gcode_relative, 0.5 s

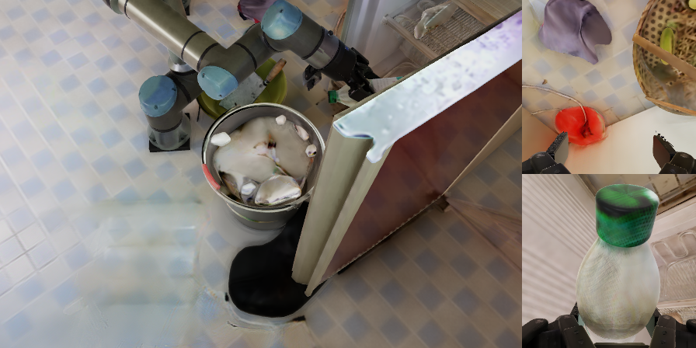R 568 -534 490, 77 -17 -61, 9 98 -15, 63. L 377 366 443, 50 -1 -87, -1 100 -2, 87. Camera 248 -1149 1339, 3 44 -90, 100 -7 0

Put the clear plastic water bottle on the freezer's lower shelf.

T1 G91 G1 X135.7 Y106.9 Z-2.7 A3.9 B-8.1 C10.7 S22.5
